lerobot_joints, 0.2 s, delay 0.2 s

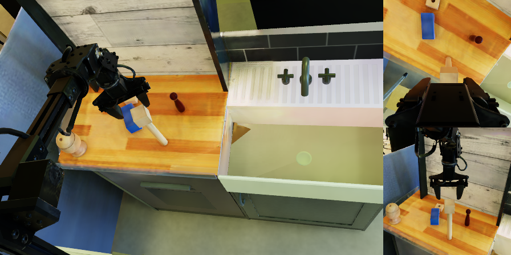R joints 13 8 16 2 63 -20, 310 71 266, 3 1 -100, 53 -85 0, 47. Camera 31 -258 828, 38 32 -87, 19 -95 -26
{"j1.pos": 12.7, "j2.pos": 7.5, "j3.pos": 15.8, "j4.pos": 1.9, "j5.pos": 62.9, "j6.pos": -20.3, "grip.pos": 85}

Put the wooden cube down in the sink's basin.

{"j1.pos": 12.6, "j2.pos": 8.2, "j3.pos": 16.0, "j4.pos": 1.5, "j5.pos": 62.8, "j6.pos": -20.0, "grip.pos": 84}
